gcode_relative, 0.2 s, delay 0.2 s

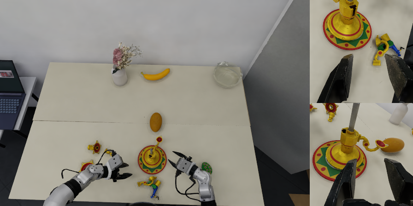R 311 -99 101, 57 77 -30, 82 -49 30, 35. L 244 99 113, 19 -76 -62, -85 -44 28, 42. Camera 72 -42 1107, 46 3 -89, 3 -100 -2

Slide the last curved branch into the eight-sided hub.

T1 G91 G1 X-11.6 Y-11.8 Z13.3 A1.1 B4.2 C-2.3 S39.8
T2 G91 G1 X-2.8 Y-8.2 Z-7.8 A0.4 B4.0 C-2.2 S42.2
